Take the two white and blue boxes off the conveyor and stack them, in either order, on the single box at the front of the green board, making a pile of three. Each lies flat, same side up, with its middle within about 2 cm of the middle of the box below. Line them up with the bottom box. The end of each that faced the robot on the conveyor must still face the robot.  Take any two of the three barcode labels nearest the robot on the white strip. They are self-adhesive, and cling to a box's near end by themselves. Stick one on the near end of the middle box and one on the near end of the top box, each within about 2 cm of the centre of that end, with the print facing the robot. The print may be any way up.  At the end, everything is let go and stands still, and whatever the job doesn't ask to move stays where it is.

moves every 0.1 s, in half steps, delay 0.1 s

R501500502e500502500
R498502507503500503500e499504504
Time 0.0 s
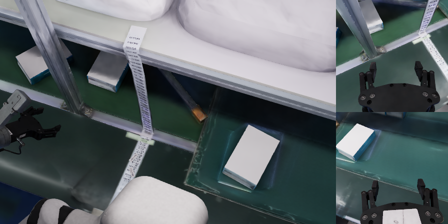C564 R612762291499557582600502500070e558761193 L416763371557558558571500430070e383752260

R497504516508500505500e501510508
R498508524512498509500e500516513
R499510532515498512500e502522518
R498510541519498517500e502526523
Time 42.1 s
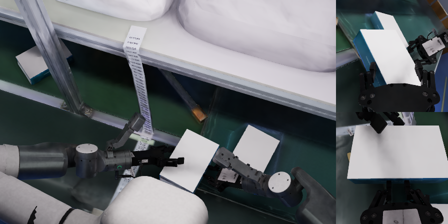C564 R530795342433564538548499588023e613725253 L507787353594529519534435432070e376730326

R515490505 L528492490499506496500
R520492508503500501500 L533494492
R522492509 L538494495
R522492509 L538494493
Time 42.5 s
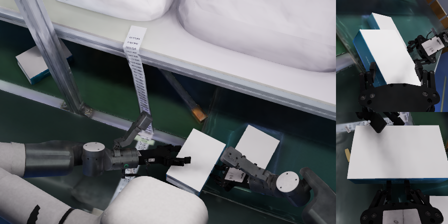C564 R534795342433564538548498587023e613724251 L512787353594529518533435431070e379734329

R522492507 L538494493
R522492507503502501500 L538492493
R522490507 L536492493
R513490506 L526494491
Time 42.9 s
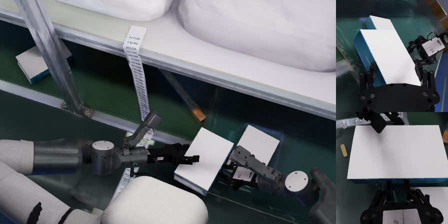C564 R540795343434564539549498587023e613724249 L518786354594529518533435431070e382738332

R514492510 L527494492
R519492510 L532496495
R522492513 L537496495
R522492513 L537496495499506498500
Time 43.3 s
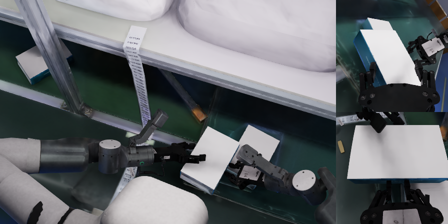C564 R545795344434564539550499587023e613723248 L522786355594529518533435431070e386741335

R522492513 L537494495
R521490512 L537494497
R521490512 L537494495
R512490510 L528494494
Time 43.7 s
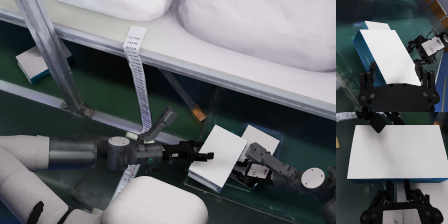C564 R551795345434564539550499587023e613723248 L528787357594529517532435431070e390744338

R512492510 L528494494
R517492511503500501500 L532496495
R521492512 L535496496
R521490512 L535496496
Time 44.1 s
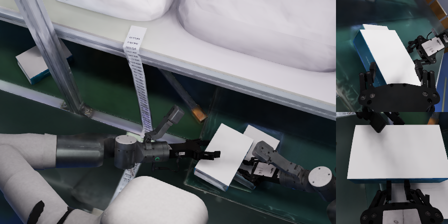C564 R555796346434564539550499586023e613723247 L533787358594529517532435431070e394747340

R522492513 L537496497
R522492513 L535496498
R520492514503500501500 L535496498
R510492511 L526496495
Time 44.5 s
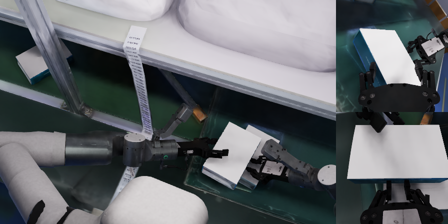C564 R561796347434564540551499586023e613723248 L539787359594528517532435431070e399750343

R510492511 L526496495499504498500
R516492514 L530498495
R518490515 L533496499e527520505
R516490514 L531496497e525520504
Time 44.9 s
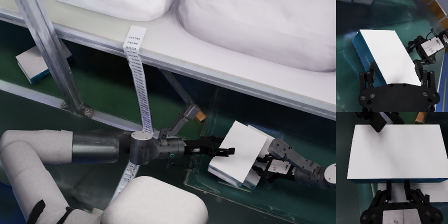C564 R566796348435564540551499586023e613723248 L543787360595528516531436430070e403752344

R513492512503500503500 L528498496
R510492511 L526498495
R510492509 L523498494497504499500
R508492510 L523498494
